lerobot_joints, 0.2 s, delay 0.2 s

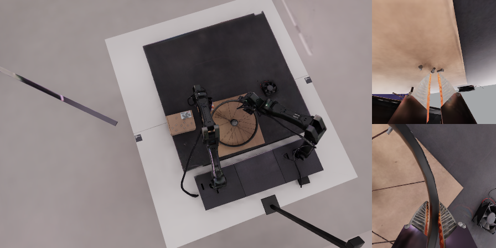R joints 36 116 86 -40 12 -12, 412 -66 105, 40 1 -92, 60 -75 26, 14. L joints -6 160 146 -84 34 -64, 477 132 27, -20 -54 -82, 87 -48 11, 11. Camera 196 416 1303, 18 -6 -98, -33 -94 0
{"right_j1.pos": 36.4, "right_j2.pos": 115.9, "right_j3.pos": 86.3, "right_j4.pos": -40.4, "right_j5.pos": 11.9, "right_j6.pos": -11.8, "right_grip.pos": 15, "left_j1.pos": -5.9, "left_j2.pos": 160.1, "left_j3.pos": 145.6, "left_j4.pos": -83.8, "left_j5.pos": 34.1, "left_j6.pos": -63.6, "left_grip.pos": 12}

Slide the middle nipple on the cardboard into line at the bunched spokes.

{"right_j1.pos": 36.5, "right_j2.pos": 116.2, "right_j3.pos": 86.9, "right_j4.pos": -40.6, "right_j5.pos": 11.6, "right_j6.pos": -11.8, "right_grip.pos": 10, "left_j1.pos": -6.0, "left_j2.pos": 160.5, "left_j3.pos": 144.9, "left_j4.pos": -83.6, "left_j5.pos": 33.8, "left_j6.pos": -63.1, "left_grip.pos": 13}
